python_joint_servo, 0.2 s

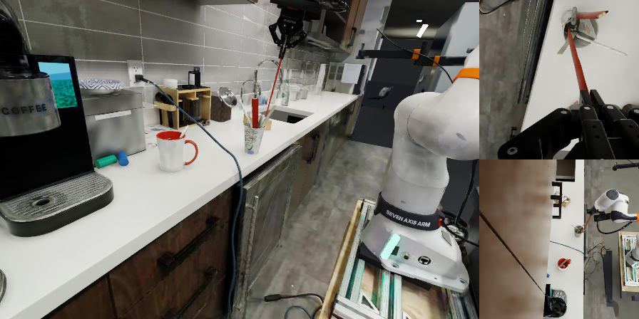R joints 19 -31 -30 -121 -25 109 70, 456 -186 579, 19 -18 -97, 95 29 13, 6. Camera 91 629 554, 47 -78 -40, -83 -55 9
arm.servo_j([0.330, -0.541, -0.516, -2.120, -0.428, 1.898, 1.213])
arm.gripper.move(0.006)

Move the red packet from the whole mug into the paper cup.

arm.servo_j([0.319, -0.551, -0.515, -2.169, -0.456, 1.962, 1.232])
arm.gripper.move(0.000)
